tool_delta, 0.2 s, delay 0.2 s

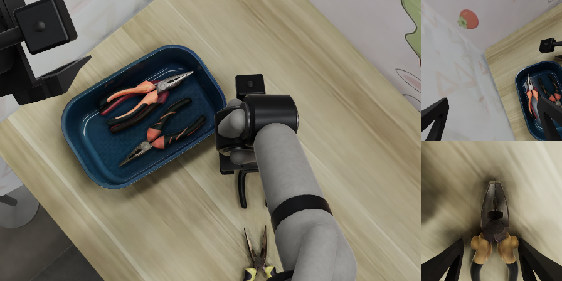R 63 1004 192, 0 100 -1, 100 0 6, 55. L -158 646 275, 59 61 54, 33 43 -84, 89. Camera 1017, 0 98 21, 100 0 0

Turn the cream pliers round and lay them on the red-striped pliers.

R503502497500502500502
